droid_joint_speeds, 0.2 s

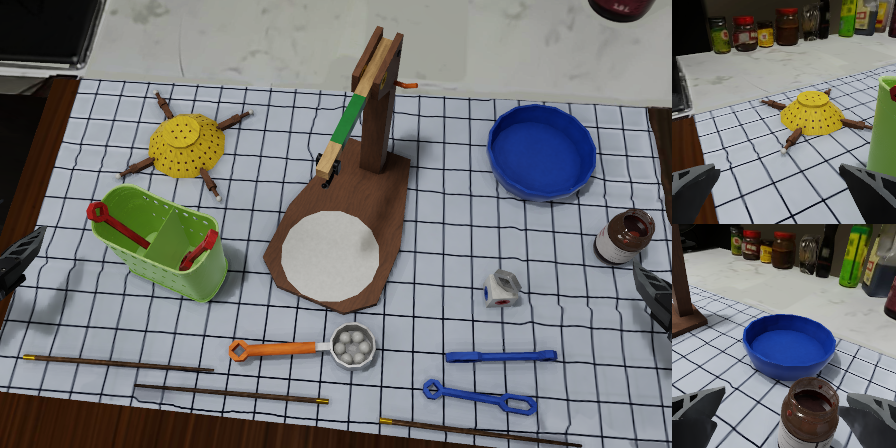R joints -112 -67 133 -105 13 15 64, 383 -380 138, 81 46 -36, 51 -86 6, 71. L joints 101 -74 -140 -98 1 14 -76, 381 412 119, 84 -41 -35, -45 -89 -3, 71. Camera 88 -12 806, 42 3 -91, 8 -100 0

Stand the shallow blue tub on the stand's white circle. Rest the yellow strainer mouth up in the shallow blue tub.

[0.30, 0.46, -0.49, 0.20, -0.23, 0.05, 0.08, 0.23, -0.18, 0.52, 0.54, 0.53, -0.08, -0.13, 0.05, 0.23]
